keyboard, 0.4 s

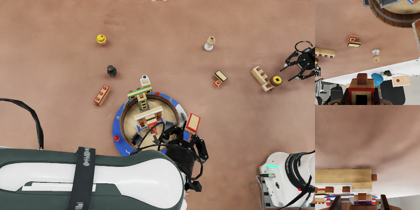R 611 784 419, -75 50 -43, 50 0 -87, 55. L 93 536 112, 34 54 77, -89 -9 46, 32. Camera 849, 0 95 32, 100 0 0

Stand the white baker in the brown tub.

R> a18 f11 s11 L> x31
